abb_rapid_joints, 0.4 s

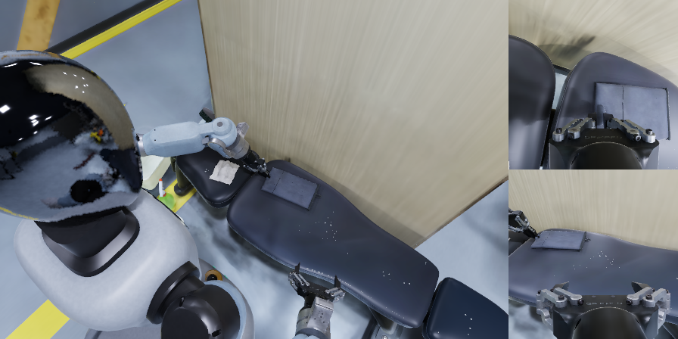R joints -112 77 71 137 19 -32 -40, 295 -310 122, 78 26 -57, 30 -95 -3, 104. L joints 17 -56 24 -93 -131 29 -58, 530 26 17, 30 -45 -85, 16 -85 50, 12. Camera -4 -303 964, 46 34 -82, 60 -80 0
T_ROB_R: MoveAbsJ [-111.5,77.3,71.1,136.9,18.7,-32.1,-39.8], vmax, fine, tool0;
T_ROB_R: g_MoveTo 103.6;
T_ROB_L: MoveAbsJ [16.8,-56.0,23.6,-92.8,-130.8,28.8,-58.1], vmax, fine, tool0;
T_ROB_L: g_MoveTo 11.6;

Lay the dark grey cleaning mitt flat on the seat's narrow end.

T_ROB_L: MoveAbsJ [15.2,-55.9,25.4,-92.8,-131.8,27.6,-57.9], vmax, fine, tool0;
T_ROB_L: g_MoveTo 33.7;
